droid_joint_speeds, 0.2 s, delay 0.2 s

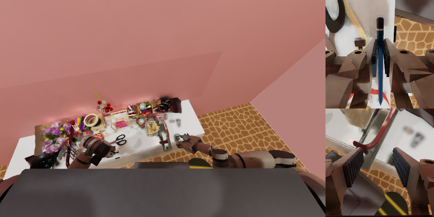R joints 132 -77 -7 106 4 -71 -118, 344 -111 165, 44 37 -82, 64 -76 0, 40. L joints -76 -100 122 -109 18 97 48, 278 343 51, 1 0 -100, -96 -26 -1, 7. Base. Head 0 58. Camera 129 -2 878, 53 -1 -85, 0 -100 0

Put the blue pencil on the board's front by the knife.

[0.00, 0.00, 0.00, 0.00, 0.00, 0.00, 0.00, 0.47, -0.01, 0.01, -0.04, 0.21, -0.02, -0.21, -0.02, 0.96, 0.000, 0.000, 0.00, 0.00, 0.00]
